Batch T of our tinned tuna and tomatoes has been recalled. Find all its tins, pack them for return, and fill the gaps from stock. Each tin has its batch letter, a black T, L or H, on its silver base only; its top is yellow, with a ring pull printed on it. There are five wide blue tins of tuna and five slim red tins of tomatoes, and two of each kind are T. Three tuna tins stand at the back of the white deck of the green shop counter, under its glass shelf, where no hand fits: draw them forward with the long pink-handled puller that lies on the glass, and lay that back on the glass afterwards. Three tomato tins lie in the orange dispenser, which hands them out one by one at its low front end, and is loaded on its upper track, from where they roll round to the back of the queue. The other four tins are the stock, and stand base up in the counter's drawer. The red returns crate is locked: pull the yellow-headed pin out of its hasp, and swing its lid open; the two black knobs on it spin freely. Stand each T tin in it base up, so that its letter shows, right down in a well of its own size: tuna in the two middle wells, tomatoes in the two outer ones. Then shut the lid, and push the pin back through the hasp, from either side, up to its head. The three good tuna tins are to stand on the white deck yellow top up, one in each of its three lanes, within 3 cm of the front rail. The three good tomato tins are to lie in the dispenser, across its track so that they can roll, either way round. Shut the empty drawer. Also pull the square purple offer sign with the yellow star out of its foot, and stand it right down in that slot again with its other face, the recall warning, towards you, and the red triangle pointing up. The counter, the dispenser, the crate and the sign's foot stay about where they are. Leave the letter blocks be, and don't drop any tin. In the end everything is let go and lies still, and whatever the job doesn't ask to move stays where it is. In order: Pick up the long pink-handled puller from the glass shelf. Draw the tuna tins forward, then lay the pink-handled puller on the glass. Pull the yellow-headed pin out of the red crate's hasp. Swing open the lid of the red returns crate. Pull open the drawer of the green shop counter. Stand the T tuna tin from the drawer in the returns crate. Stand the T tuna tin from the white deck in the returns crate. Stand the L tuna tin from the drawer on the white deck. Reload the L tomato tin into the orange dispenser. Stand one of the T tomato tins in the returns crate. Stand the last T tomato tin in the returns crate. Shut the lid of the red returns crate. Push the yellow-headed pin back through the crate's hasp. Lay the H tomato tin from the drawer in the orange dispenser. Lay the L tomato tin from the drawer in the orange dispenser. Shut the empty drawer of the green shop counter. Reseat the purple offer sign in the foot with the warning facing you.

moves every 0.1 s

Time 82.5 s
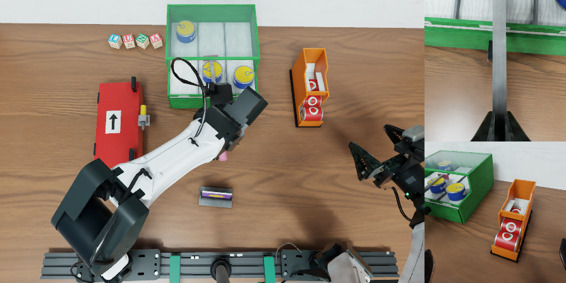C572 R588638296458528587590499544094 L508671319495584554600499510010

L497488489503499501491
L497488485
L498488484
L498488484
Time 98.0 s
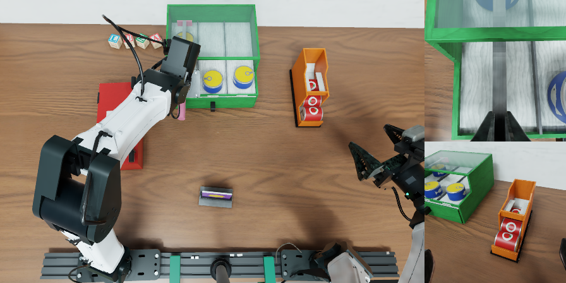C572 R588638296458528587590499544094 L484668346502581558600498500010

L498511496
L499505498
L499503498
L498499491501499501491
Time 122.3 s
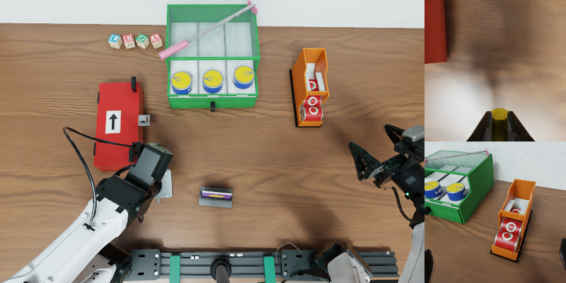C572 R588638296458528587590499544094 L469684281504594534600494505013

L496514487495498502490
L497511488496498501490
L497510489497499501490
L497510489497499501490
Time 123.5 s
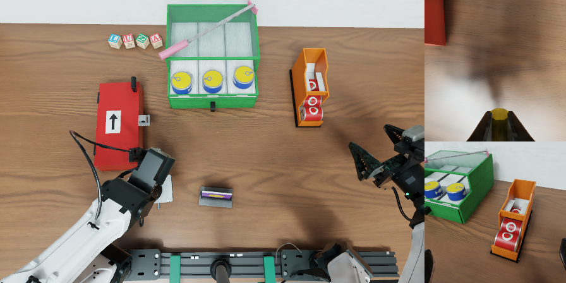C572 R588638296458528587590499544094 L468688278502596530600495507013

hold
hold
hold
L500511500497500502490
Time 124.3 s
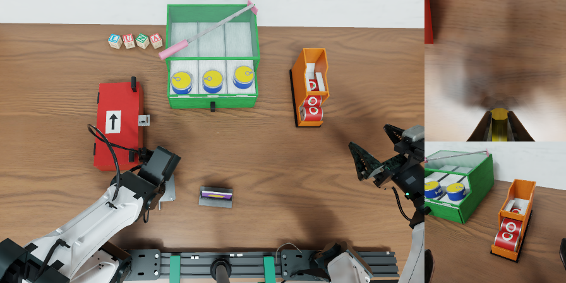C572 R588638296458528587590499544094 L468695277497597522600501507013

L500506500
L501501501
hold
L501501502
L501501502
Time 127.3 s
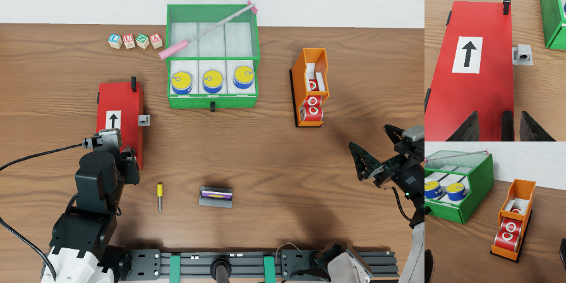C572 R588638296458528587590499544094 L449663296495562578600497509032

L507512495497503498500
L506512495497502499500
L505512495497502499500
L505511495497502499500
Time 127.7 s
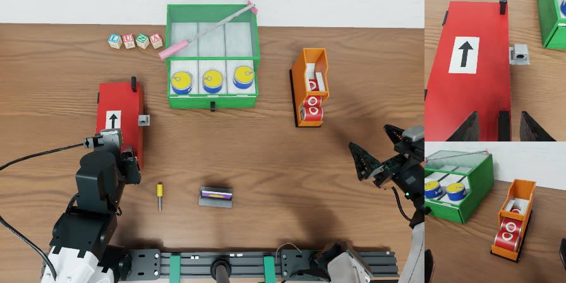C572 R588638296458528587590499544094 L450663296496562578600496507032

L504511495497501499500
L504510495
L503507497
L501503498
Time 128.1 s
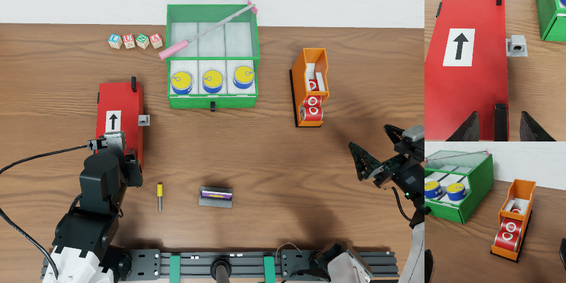C572 R588638296458528587590499544094 L451666295498564577600496506032

hold
hold
hold
L500511499496501501500
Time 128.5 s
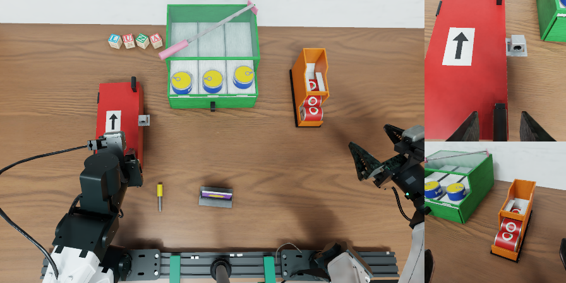C572 R588638296458528587590499544094 L451666295498564577600496507032

L501521499491501502500
L501526499489501502500
L501523501491501502500
L501516502494501502500
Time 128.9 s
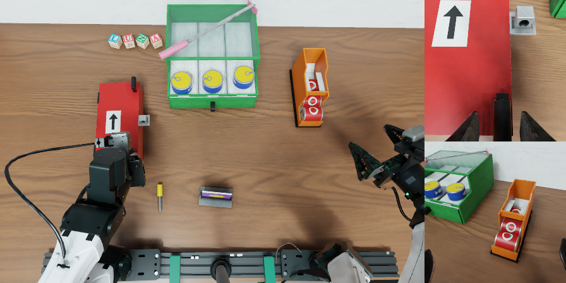C572 R588638296458528587590499544094 L451674294497573568600498507032

L501514501495501501500
L500508501497501501500
L500503501
hold
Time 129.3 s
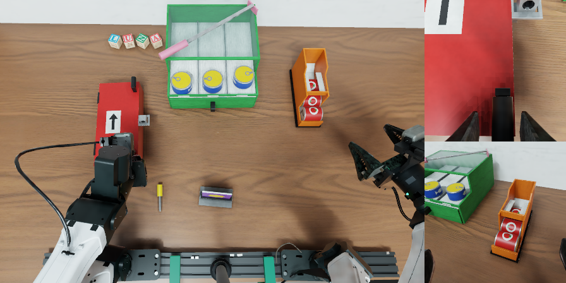C572 R588638296458528587590499544094 L451678294496576565600500507032

L500499502
L500499502
L500498502
hold
hold
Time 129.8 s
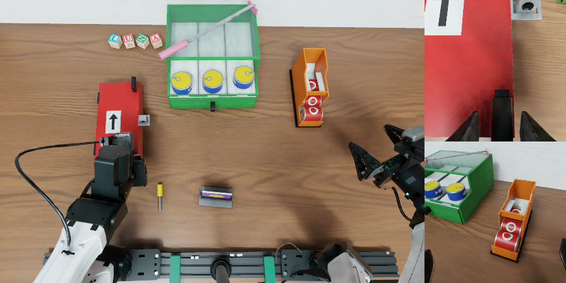C572 R588638296458528587590499544094 L451678294496576565600499506032

L500499501501500500468
L500499501501500500468
L499500500500500501488
L499500500500500501488
L499500500500500501488
hold
L495484504502500498490
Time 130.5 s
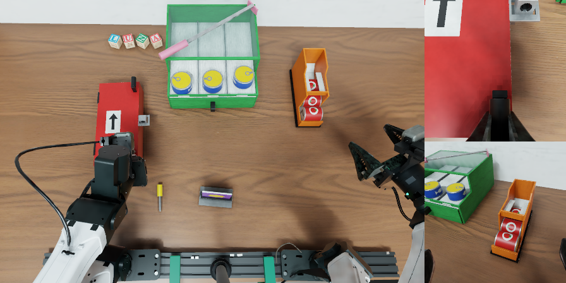C572 R588638296458528587590499544094 L452678294497576565600499506013

L490468507505500495490
L488456507507501491490
L487452507508501488490
L482455506506500485490
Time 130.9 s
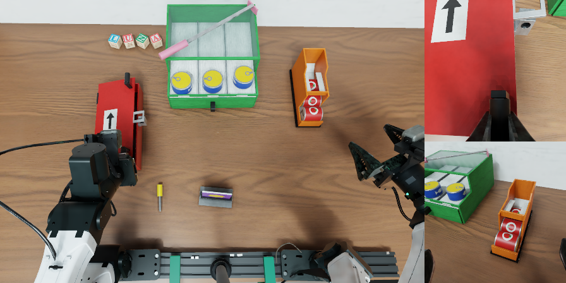C572 R588638296458528587590499544094 L448670293505575565599489505013

L478457506504500483490
L473459506505501483490
L471461505506502483490
L470467504506503482490
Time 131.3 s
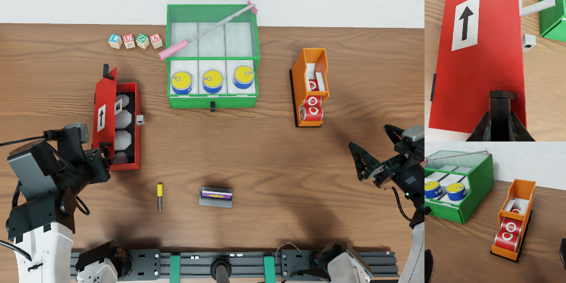C572 R588638296458528587590499544094 L438660293518572567595469507013

L468471503506503482490
L466477503506503482490
L465481502506503482490
L463487502506503482490
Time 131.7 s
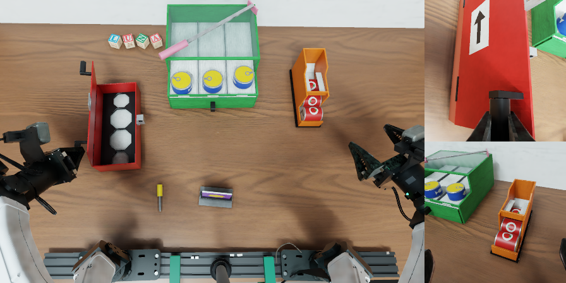C572 R588638296458528587590499544094 L426656292533566568586449507013

L461492502506503483490
L464497502506502486490
L467499502506502488490
L472501502505501491490
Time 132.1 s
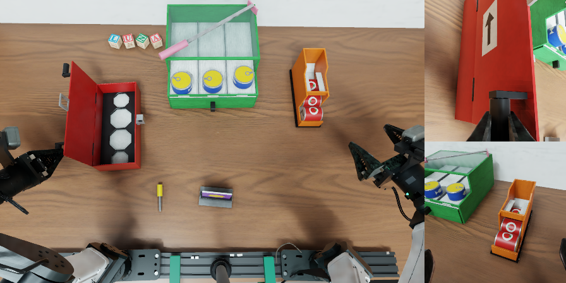C572 R588638296458528587590499544094 L415658292546557568574433506013

L475502502505501492490
L477498502506501495490
L477495501506501497490
L490498502504501498490
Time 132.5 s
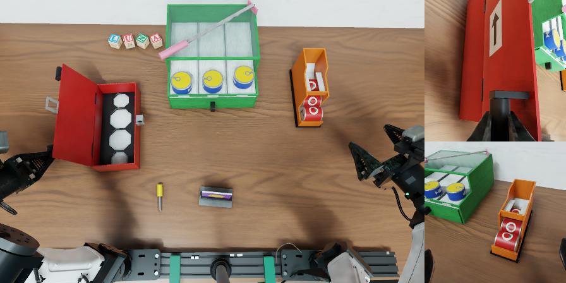C572 R588638296458528587590499544094 L410661291552551568567426505013

L502503504502501497490
L505501505502500497490
L504500503501500497490
L505499503501500496490
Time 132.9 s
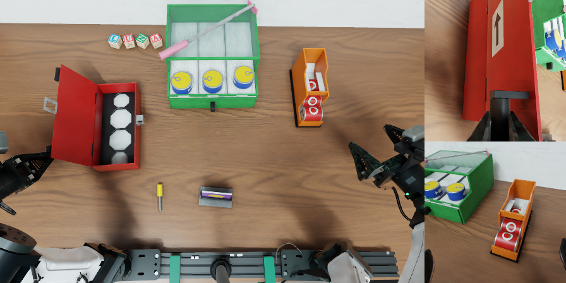C572 R588638296458528587590499544094 L409662291552551568567426505014

L505499503501500496490
L505499502501500496490
L505499502501500496490
L504499503501500496490
L504499503501500497490
L503499503
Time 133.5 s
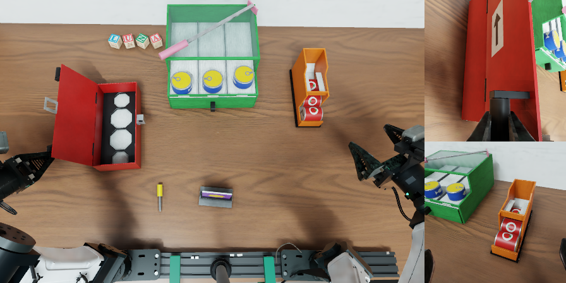C572 R588638296458528587590499544094 L410662291552550569566425505014

L502499502
hold
hold
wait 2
R490501514493501499500 L500499500501500500514
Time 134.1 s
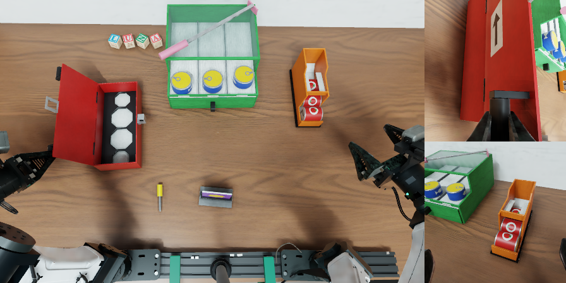C572 R588638296458528587590499544094 L410662292553550569565424504014

R481502527486503498500 L500499500501500500511
R467511539478506500460 L500499500501500501509
R463519545472511501460 L497500498
R459529546469517501464 L486489505502500507500
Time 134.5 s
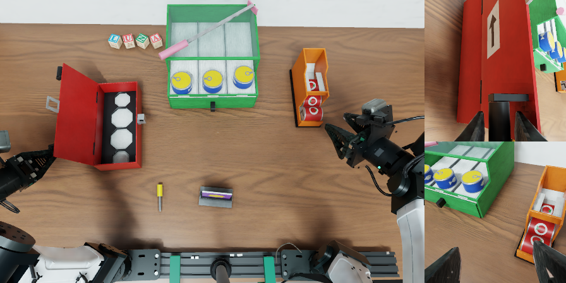C572 R570643308452546575586508550050 L411661292554548569564424503024

R461532547470521499482 L475478511505500512500
R460529546476524495492 L471454519511501521500
R459528545480526493500 L474436522514503527500
R455526542486527491500 L507436518514507524500
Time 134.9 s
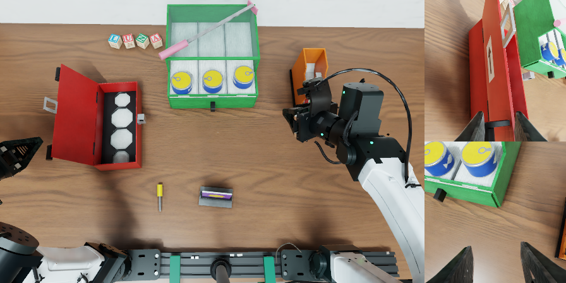C572 R549655320462569561591517538037 L405650298547550573577436494024

R453523540491527490500 L536441512512509519500
R451521537497526490500 L554447509512512517500
R449519535501526490500 L558451508513512515500
R446518530506525491500 L561461507517512515540
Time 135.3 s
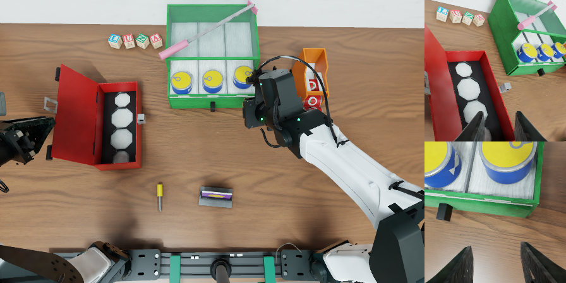C572 R527665328479578559597509523037 L422633303549547573586459469035

R444516526510524492500 L565468504518513513540
R453502525514523494500 L571484497519514509540
R461489526517522496500 L571496494520515507530
R483496514511516498500 L566517489518513503518
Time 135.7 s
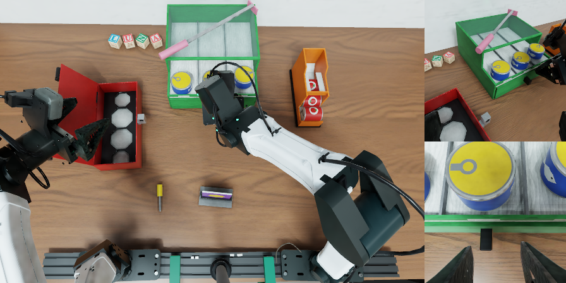C572 R508670333492573568599501510037 L447627304558533574581491442092

R500512500502509498500 L560530488515511501500
R508516496499506498500 L547532487511507499500
R508515497499504497500 L535527490508503499500
R507512499499504497500 L517518495501500497500
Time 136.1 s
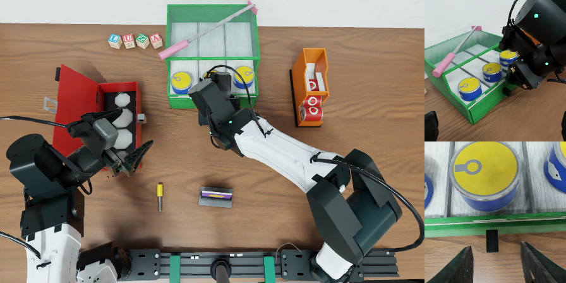C572 R507671333495573569600501507037 L466636299570520569569506428093

R507509500500503497500 L506514500494499495500
R507508500500503498500 L498507504494497496500
R507508500500503497500 L497502504497496498500
R505507500500503498500 L497500502498496498500
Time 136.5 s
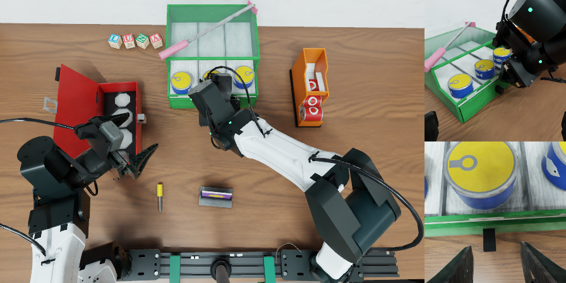C572 R508672333496573568600500506037 L467639299571521567569502427093

R504505500 L496499502498496499500
R503502500 L496498503499496499500
L496498503499496499500
L496498503499497500500
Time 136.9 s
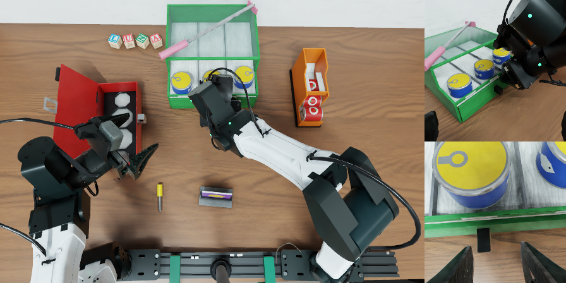C572 R509673332498573569600499504037 L467639299571520567569500427093

L496499502499497500500
L497499502
L497498502
L498499502
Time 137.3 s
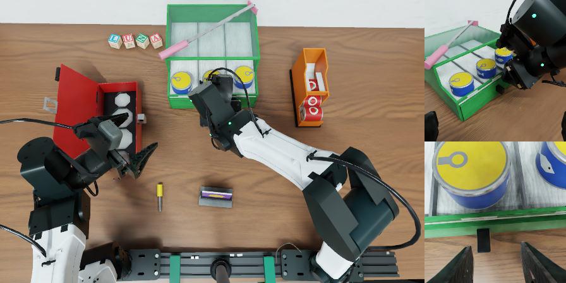C572 R509673333498573569600499504037 L467639299570521569570499429093

L498499501
hold
hold
hold
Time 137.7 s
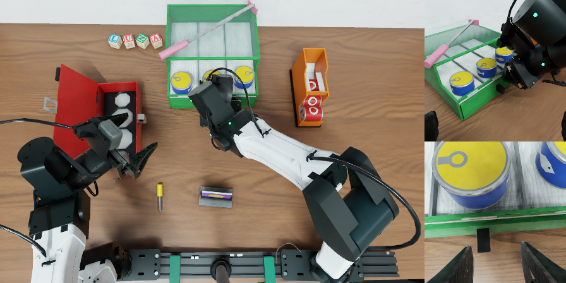C572 R509673333498573569600499504037 L466639299569521569571499429093

hold
L500498500
L501498500
L501498501
L500498501
L499498501
R496513504 L500498501
R493526508 L501498501
R493534507 L500498501
R495534505 L499498501
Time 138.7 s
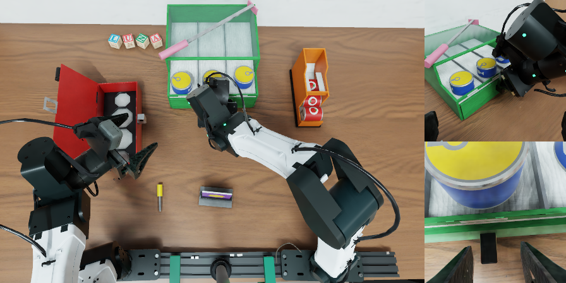C572 R507681335498572569600499504037 L466640299569521569571499429093

R495524505500500500500 L500498501
R495518505
R497511503
R498507501
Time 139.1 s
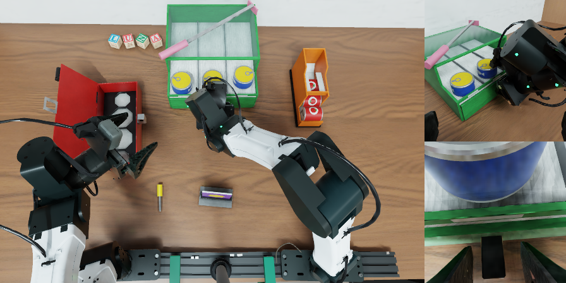C572 R506687336498572569600499504037 L466639299569521569571499429093

R498501501
R498500501
R498500501
R498500501
hold
R498499501
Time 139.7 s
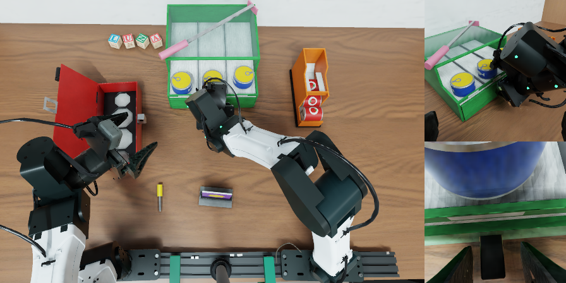C572 R506687336498573569600499504037 L466639299569521569571500429093

R498498501
R498498501
R498498501
R498498501
R498498501
R498498501501500501464
R498497501501500501464
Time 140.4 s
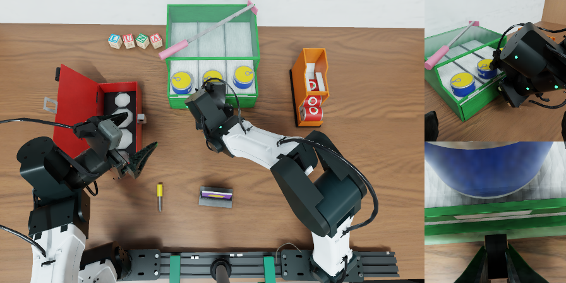C572 R505687336497573569600500504013 L466639299569521569571500429093

R500498501501500500488
R501498501501500499487
R501498501501500499487
R501498501
R501498492
R501499482
R502499466
